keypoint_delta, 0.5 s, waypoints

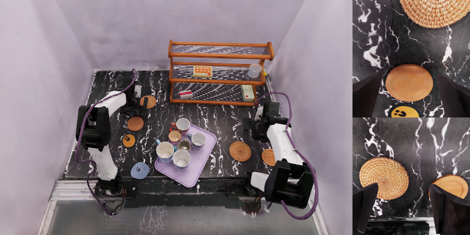R 348 861 402, 1 93 37, 100 1 -8, 74. L -248 902 579, 6 93 36, 99 -1 -14, 87. Camera 942, -2 85 52, 100 3 0

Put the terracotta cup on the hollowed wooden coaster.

R440483518509503484469501509 L500522502503502492495502494
